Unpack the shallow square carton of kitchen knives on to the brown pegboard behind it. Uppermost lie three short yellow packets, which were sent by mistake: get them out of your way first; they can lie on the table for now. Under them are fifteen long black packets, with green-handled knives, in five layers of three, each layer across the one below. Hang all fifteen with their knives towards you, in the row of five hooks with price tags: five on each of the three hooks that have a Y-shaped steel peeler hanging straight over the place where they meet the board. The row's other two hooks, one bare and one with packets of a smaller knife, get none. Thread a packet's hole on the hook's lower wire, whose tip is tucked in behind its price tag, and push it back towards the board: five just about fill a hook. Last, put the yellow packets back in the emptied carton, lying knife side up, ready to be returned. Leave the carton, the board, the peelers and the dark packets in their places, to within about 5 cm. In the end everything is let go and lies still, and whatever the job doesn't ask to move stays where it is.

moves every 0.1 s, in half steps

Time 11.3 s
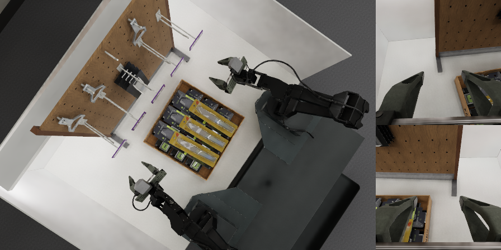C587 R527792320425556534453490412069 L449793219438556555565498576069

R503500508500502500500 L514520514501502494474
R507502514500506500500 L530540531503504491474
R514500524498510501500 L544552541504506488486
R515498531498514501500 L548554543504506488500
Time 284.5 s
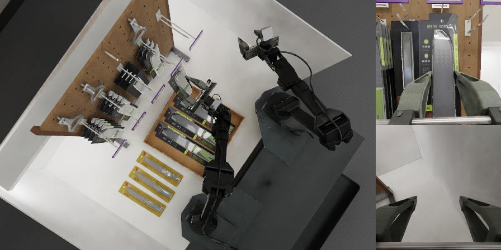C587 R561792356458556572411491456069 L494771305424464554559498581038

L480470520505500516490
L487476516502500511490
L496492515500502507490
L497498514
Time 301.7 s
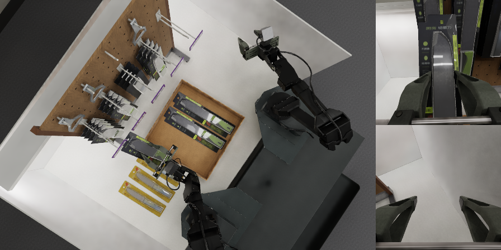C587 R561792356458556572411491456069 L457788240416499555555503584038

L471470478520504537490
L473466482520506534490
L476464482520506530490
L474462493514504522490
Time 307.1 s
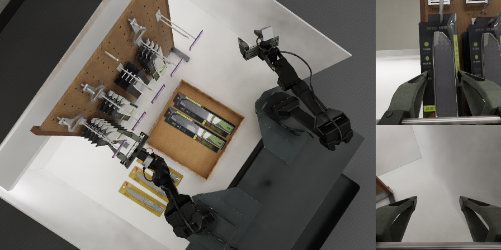C587 R561792356458556572411491456069 L431769251427453550556502583054

hold
L518500488
L535504477
L553524482496500493500
L562544492490500485500
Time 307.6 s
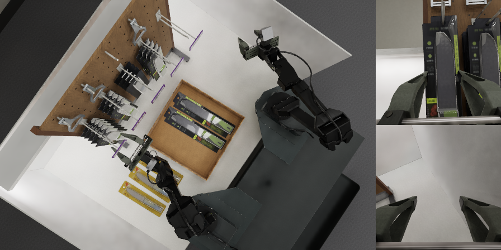C587 R561792356458556572411491456069 L435771248425456550555501583054

L563560511485500477500
L555568519480500473500
L541556518482500476500
L538558518479498476500
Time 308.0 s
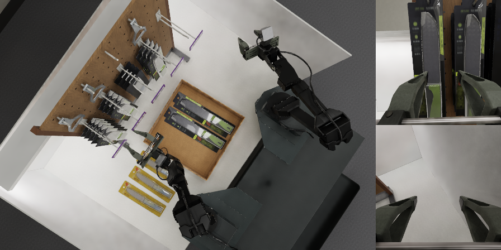C587 R561792356458556572411491456069 L444781252420472553555501583054

L541562518478496474500
L538550518481498479500
L544552519482498476500
L543558517478496471500
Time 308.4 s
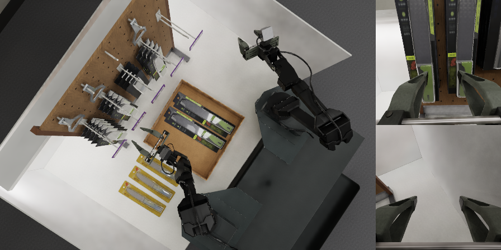C587 R561792356458556572411491456069 L450792255416492553553503585054

L540546517483498478500
L544540523483500478500
L547546524481498472500
L539534520486498478500
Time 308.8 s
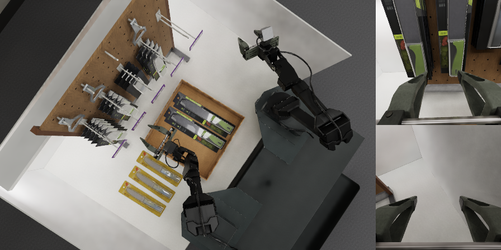C587 R561792356458556572411491456069 L457801258415511551552504585054

L548536521486500476500
L550542522481498472500
L542530520487500477500
L548530521486500476500
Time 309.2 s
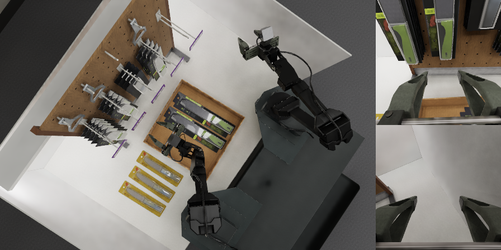C587 R561792356458556572411491456069 L464808261417529548551505586054

L549540520483498471500
L541528518488498479500
L548534518489500476500
L552550516483500471500
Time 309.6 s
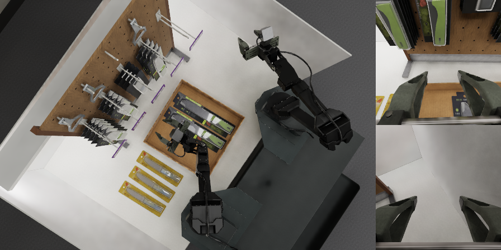C587 R561792356458556572411491456069 L471814263422545543550504587054

L542542513485500477500
L545546513486502476500
L552554514484502472500
L544546512485502477500
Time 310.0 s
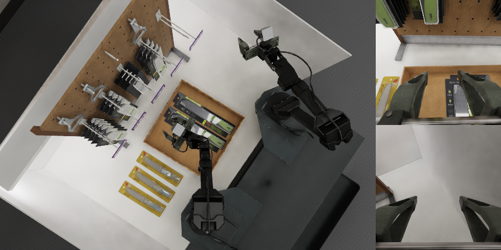C587 R561792356458556572411491456069 L479822265430561537550503587054

L551548512486502476500
L555556511487502473500
L552554509486504476500
L553556508488504474500
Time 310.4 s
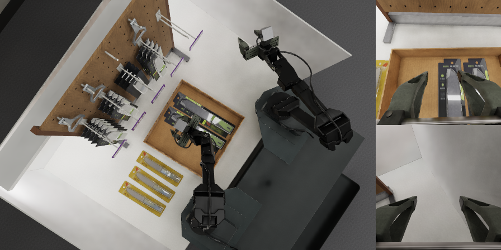C587 R561792356458556572411491456069 L487830266441574532550502587054

L553558508488504474500
L553560508489504476500
L542544506492504484500
L532536505495504489500
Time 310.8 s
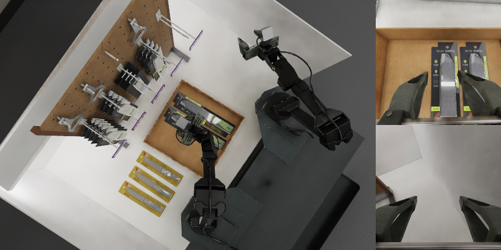C587 R561792356458556572411491456069 L494839267451582528550500587054

L527536504496504491500
L524534503496504493500
L521528503496504493500
L517524501497504495500
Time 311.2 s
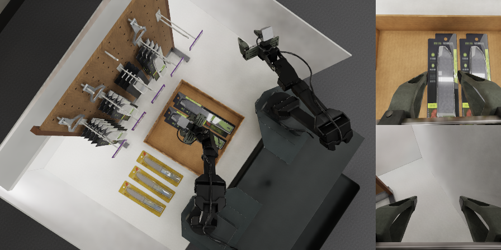C587 R561792356458556572411491456069 L497844267455585527550499587054

L516520502498504497500
L514518503498504497500
L513518501
L514520500498504497500
